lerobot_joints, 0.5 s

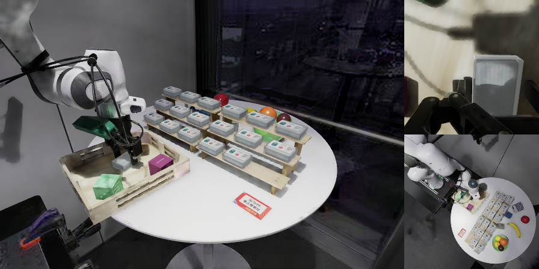R joints 4 9 11 -147 -4 157 5, 435 128 22, 0 0 -100, -28 96 0, 69. Camera 200 -490 453, 60 64 -49, 73 -69 -1
{"j1.pos": 4.2, "j2.pos": 9.1, "j3.pos": 11.4, "j4.pos": -147.1, "j5.pos": -4.2, "j6.pos": 157.1, "j7.pos": 5.0, "grip.pos": 83}

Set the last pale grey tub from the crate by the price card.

{"j1.pos": 4.1, "j2.pos": 9.7, "j3.pos": 11.4, "j4.pos": -146.6, "j5.pos": -4.3, "j6.pos": 157.1, "j7.pos": 5.1, "grip.pos": 83}
